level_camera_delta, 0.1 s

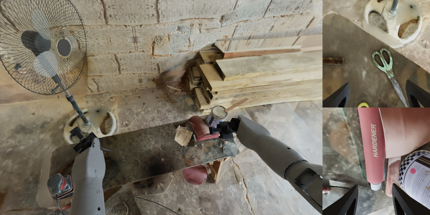R 369 905 477, -16 96 24, -9 -26 96, 44. L -410 824 368, -47 79 40, 65 0 76, 70. Base. Camera 978, 0 80 60, 100 0 0

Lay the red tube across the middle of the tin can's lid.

R501500500500500500501 L500501498500500500501 B500500500
